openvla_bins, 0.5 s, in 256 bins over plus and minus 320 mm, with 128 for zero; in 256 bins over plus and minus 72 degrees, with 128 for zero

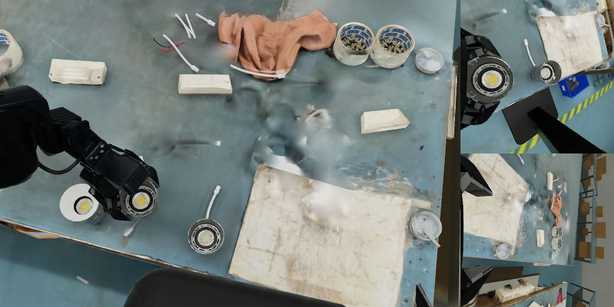R 345 203 637, -6 -55 84, 100 -5 5, 107. L -171 87 757, 38 59 71, -58 75 -31, 71. Camera 847, 2 -37 -93

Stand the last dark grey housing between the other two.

128 128 128 128 128 128 255 129 145 136 127 141 162 70
